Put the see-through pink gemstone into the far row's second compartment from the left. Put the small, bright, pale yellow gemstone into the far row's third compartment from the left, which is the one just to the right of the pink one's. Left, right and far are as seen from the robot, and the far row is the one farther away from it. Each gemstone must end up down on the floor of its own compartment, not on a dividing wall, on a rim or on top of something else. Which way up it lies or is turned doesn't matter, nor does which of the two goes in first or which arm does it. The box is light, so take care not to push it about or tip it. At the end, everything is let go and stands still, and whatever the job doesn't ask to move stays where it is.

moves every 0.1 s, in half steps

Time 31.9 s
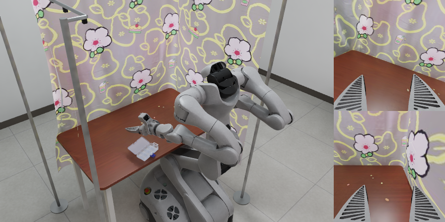C534 R546767688442540571577499563118e634721547 L445764602437531571566473570119e561724488

L505500525492512506460
L508500550486524514460
L509496570486526517460e394568472
L513494578487522515460e389570483
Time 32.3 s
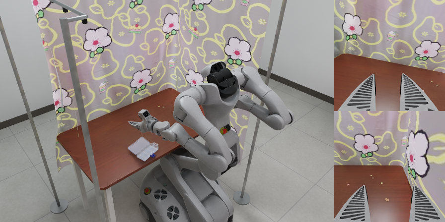C534 R546767688442540571577499563118e634721547 L445764609443533575575483564066e551732486

L519498581489522514460
L509496549494514508476
L507498548494514508491
L511500561490516510500
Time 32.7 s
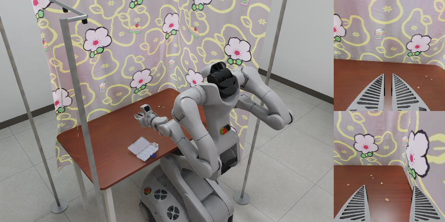C534 R546767688442540571577499563118e634721547 L448765623451535580584492554017e534744488

L513500576489520514500
L503496547494512511500
L504498545492512509500
L514504558488516511500
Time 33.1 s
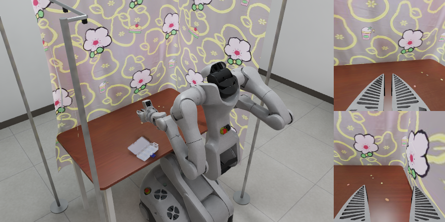C534 R546767688442540571577499563118e634721547 L451765635458538583589501545017e519752495

L514500571489518514500
L504496545494510511500
L503496544492510509500e427514541
L514504558488516511500e409514560
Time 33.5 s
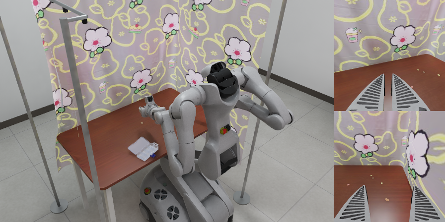C534 R546767688442540571577499563118e634721547 L454765646464541584593509536017e503757505

L519502571489520514500
L506498544494512511500
L504498542494510511500
L518504557488516511500
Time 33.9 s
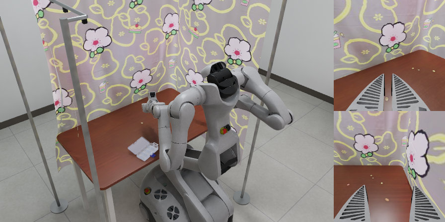C534 R546767688442540571577499563118e634721547 L458766656471544585596517524017e489758516

L516502568489518514500
L506494544494510511500
L510498542492510509500e415464534
L522508555488516511500e382442555
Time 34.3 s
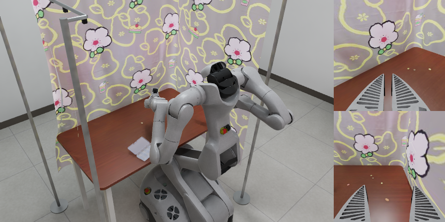C534 R546767688442540571577499563118e634721547 L463767667477547585596523513017e476755527

L519506568484520516500e372428579
L495494547491510514500e416446555
L491488545494510513500
L522502555491516511500
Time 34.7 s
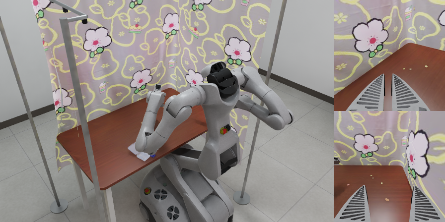C534 R546767688442540571577499563118e634721547 L467769677483552583595531500017e459744540

L524502562490518512500
L521498562490518515500
L526500563489520517500
L521496556490518512500
